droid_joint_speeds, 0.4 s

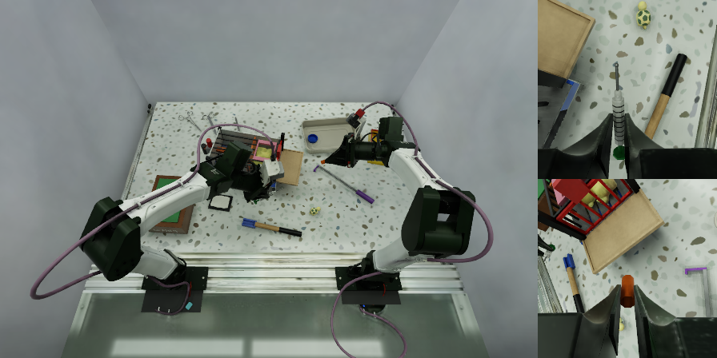R joints -5 91 63 -27 -62 -18, 352 -191 167, 36 84 -40, 69 -53 -50, 13. L joints -39 85 57 -21 31 25, 239 16 130, 12 -75 -65, -97 -22 7, 11. Camera -113 11 860, 49 0 -87, 0 -100 0

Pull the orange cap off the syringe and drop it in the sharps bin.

[-0.17, 0.17, 0.23, -0.12, 0.18, -0.16, 1.00, 0.02, -0.07, 0.10, -0.25, -0.22, -0.22, 1.00]
